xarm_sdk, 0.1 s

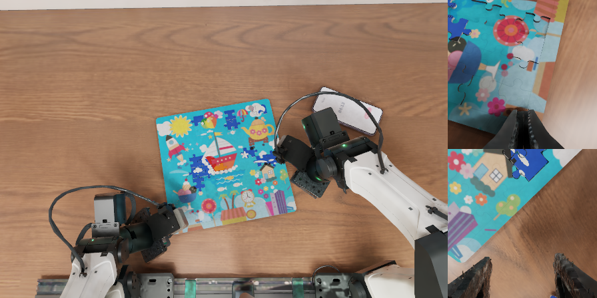R 252 -145 61, 15 12 -98, 83 -56 6, 50. L 138 157 20, 28 -60 -75, -90 -43 1, 0. Camera 27 30 890, 33 1 -95, 0 -100 -2
right.set_servo_cartesian([252.0, -144.6, 61.5, 176.7, -10.3, 56.8])
right.set_gripper_position(456)
left.set_servo_cartesian([137.6, 156.6, 20.2, 179.3, -41.4, -63.8])
left.set_gripper_position(0)

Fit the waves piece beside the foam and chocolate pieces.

right.set_servo_cartesian([250.5, -181.4, 64.4, 176.2, -11.8, 52.5])
right.set_gripper_position(462)
left.set_servo_cartesian([127.8, 162.4, 9.7, 177.4, -37.9, -62.1])
